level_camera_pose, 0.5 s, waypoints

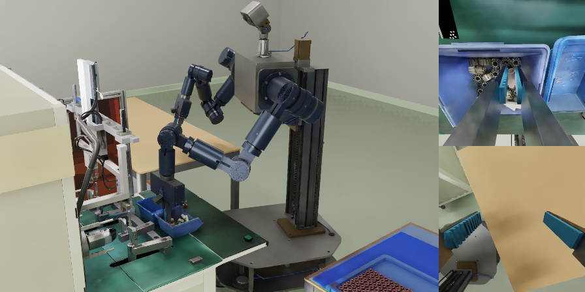R -220 797 2459, -29 95 -9, -25 2 97, 92. L -189 873 1624, -3 100 -1, -61 -1 79, 10. Base. Camera 917, 0 34 94, 100 0 0
R445699865471595491475502597092 L453718656497600499439499579010 B500500500

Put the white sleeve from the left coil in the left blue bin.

L453719656497600499439499579008
